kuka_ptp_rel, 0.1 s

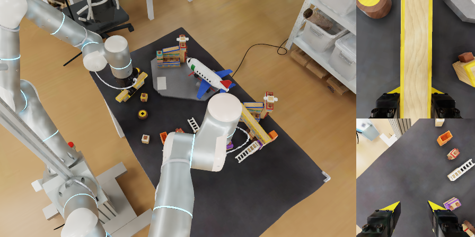R joints -4 -18 30 112 -47 7 -88, 534 -334 217, 0 0 -100, 70 71 0, 46. L joints -37 -39 50 119 28 55 -39, 445 261 17, -2 1 -100, 33 -95 -1, 31. Camera 181 -611 1260, 28 41 -87, 83 -56 0

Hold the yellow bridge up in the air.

R: GRIP(46.8)
L: PTP_REL {A1 -0.42, A2 0.91, A3 -0.76, A4 -1.37, A5 -0.12, A6 -2.42, A7 4.98}
L: GRIP(0.0)
